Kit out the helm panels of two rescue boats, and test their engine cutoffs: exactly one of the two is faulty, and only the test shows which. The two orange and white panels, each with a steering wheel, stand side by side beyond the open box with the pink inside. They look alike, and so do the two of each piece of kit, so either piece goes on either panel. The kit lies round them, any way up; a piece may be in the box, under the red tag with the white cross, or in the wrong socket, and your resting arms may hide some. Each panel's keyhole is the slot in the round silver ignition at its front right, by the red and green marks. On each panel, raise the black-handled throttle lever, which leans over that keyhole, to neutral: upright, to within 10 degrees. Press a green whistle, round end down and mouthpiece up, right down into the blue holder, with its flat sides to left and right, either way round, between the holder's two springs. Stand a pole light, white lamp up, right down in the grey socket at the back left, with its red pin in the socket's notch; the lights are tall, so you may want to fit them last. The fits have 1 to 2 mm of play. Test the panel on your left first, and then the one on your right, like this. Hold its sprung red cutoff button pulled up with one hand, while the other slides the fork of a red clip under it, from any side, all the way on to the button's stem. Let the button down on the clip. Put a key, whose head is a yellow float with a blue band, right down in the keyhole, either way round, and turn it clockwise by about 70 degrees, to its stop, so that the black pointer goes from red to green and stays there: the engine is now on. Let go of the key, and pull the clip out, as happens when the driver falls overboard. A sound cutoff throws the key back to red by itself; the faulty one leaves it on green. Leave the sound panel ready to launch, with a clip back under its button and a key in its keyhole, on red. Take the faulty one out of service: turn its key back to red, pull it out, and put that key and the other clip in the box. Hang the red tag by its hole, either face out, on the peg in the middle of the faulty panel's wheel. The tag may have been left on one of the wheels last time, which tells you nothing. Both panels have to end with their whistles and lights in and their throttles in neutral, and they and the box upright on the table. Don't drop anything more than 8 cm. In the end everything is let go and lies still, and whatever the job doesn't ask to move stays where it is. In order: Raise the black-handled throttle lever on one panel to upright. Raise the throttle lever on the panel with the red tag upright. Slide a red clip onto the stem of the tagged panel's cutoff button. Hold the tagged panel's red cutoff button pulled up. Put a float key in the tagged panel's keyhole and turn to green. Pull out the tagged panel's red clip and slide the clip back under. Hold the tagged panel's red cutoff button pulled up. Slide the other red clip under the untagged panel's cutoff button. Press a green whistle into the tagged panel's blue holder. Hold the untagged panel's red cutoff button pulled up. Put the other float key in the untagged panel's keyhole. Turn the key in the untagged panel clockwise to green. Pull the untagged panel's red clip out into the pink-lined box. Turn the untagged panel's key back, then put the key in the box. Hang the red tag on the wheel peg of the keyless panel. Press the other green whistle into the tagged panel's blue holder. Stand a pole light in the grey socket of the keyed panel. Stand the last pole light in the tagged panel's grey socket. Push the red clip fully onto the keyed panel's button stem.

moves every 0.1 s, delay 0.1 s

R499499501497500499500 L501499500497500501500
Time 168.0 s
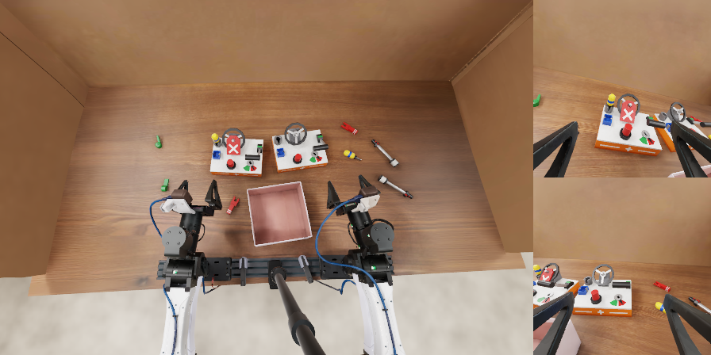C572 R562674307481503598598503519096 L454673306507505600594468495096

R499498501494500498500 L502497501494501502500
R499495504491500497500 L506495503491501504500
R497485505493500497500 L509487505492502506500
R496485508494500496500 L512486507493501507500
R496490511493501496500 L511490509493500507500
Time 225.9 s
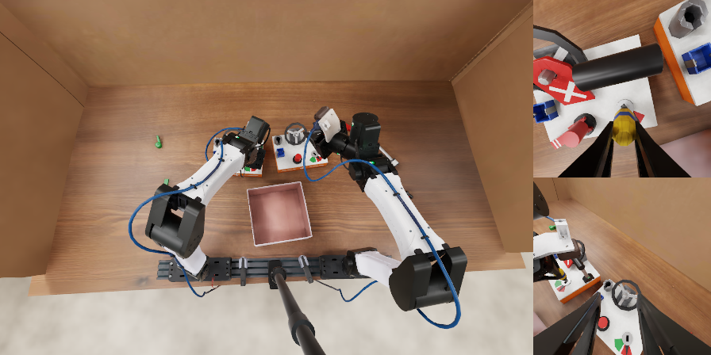C572 R535663344443545568571485569039 L489702336499595532597509476022

L498510499498501499490
L498511500498501498490
L498511500
L498511499
L499511499
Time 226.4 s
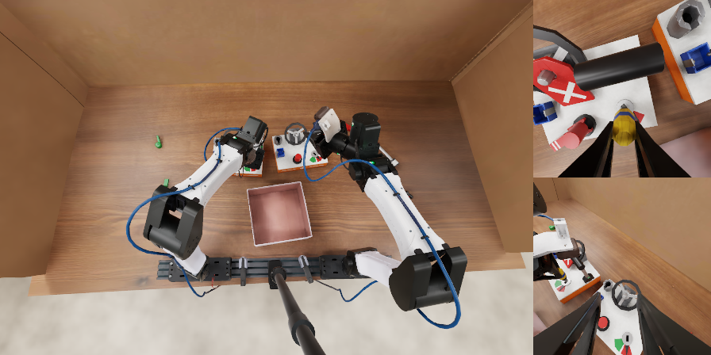C572 R535663344443545568571485569039 L489702336501595532597507475022

L499511499
L499511499
L499511499
L499511499
L499511499
L499511499
L499511499
L498511499
L499511499
L499511499
L499509499
L500505498500500500490
L500507497
L499510496
L499511496
L499512495497500501490
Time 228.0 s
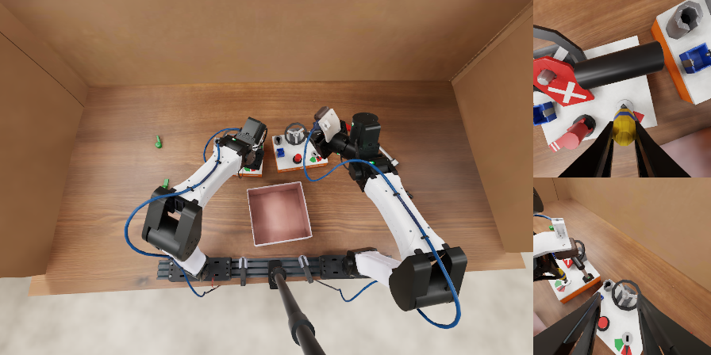C572 R535663344443545568571485569039 L489702336502594534597507475022

L499513495497500501490
L498514494496500501490
L498516495496500502490
L498517495496500502490
L498519495496500502490
L498520495496500502490
L497520495496500502490
L497520495496500502490
L498520495496500502490
L498520495495500502490
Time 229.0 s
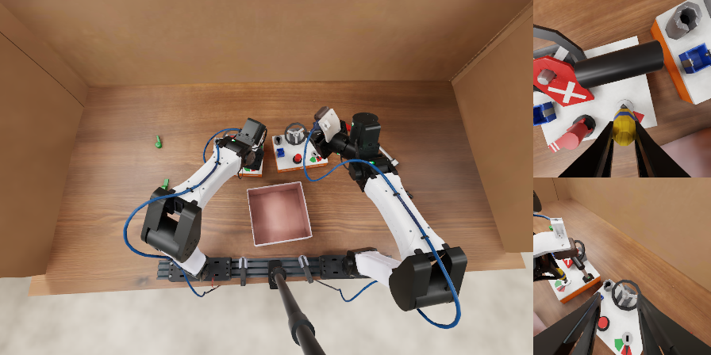C572 R535663344443545568571485569039 L489702335503594534597506475022

L497520495495500502490
L498520495495500502490
L498520495495500502490
L498520496495500502490
L498520496495500502490
L498520496495500502490
L498520495495500502490
L498520496495500502490
L497520496495500502490
L500500500500500500490
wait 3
L501494504501500500490
L502487508502500499490
L502484507
L502481507
L501478505501500499490
L499475505500500499490
L498474505498500499490
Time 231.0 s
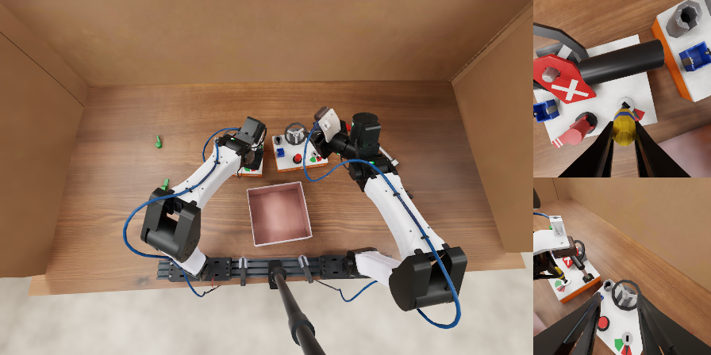C572 R535663344443545569571485569039 L488700335501595532597507475022

L497474505497501499490
L500479506
L503486506
L504491505
L504491504
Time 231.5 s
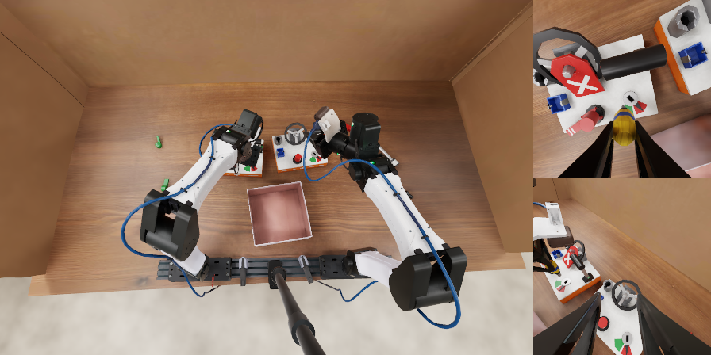C572 R535663344443545569571485569039 L486695335501596528597506475022

L504490504
L504490505
L503492505
L502496502
hold
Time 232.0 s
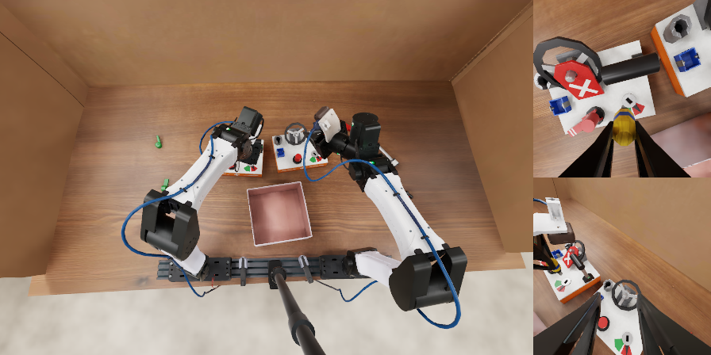C572 R535663344443545569571485569039 L487693336502596529596505474022

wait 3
L501502500501500499490
L502504500
L502507500502500498490
L501510499
L500513495500500498490
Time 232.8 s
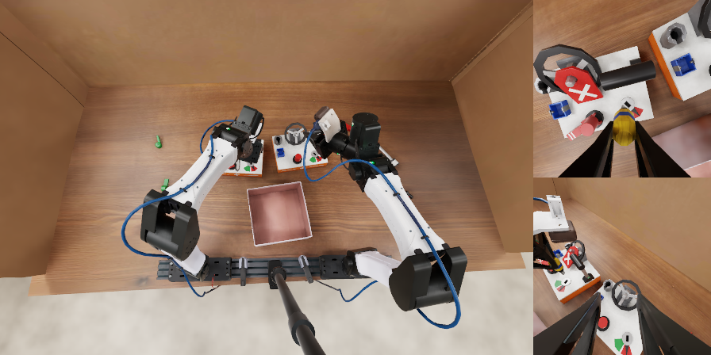C572 R535663344443545569571485569039 L488693338504595532597504474022

L498515492
L499514492500500498490
L498514493
L497510492
L497505493
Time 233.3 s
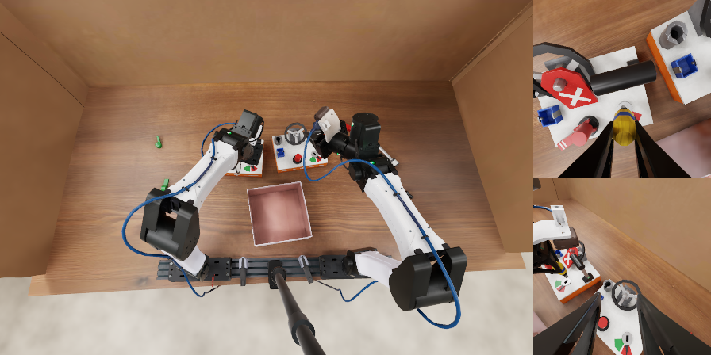C572 R535663344443545569571485569039 L489697337506594532596502474022

L497504494
L497503494
L497503494
L497503494
L497501496
L499498498
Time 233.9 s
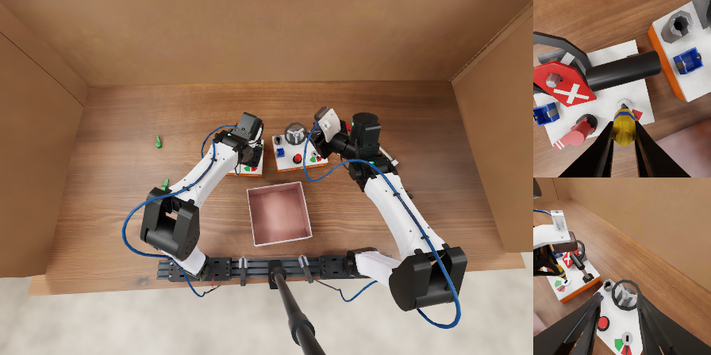C572 R536663344443545569571485569039 L488699336506595531596502474022

L499497500
L499498500
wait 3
L502506499498500500490
L503512497497501501490
L504513497497501501490
L503514497496500502490
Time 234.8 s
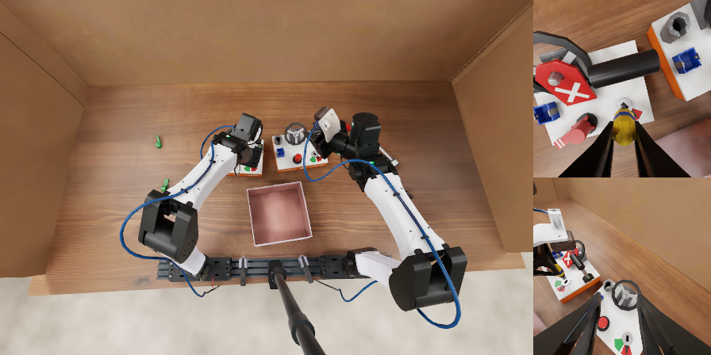C572 R536663344443545569571485569039 L488698336507594532596502474022

L503513497496500501490
L502512498496500501490
L502511498497500501490
L502511498497500501490
L502512498497500502490
L502511498497500502490
L500507499
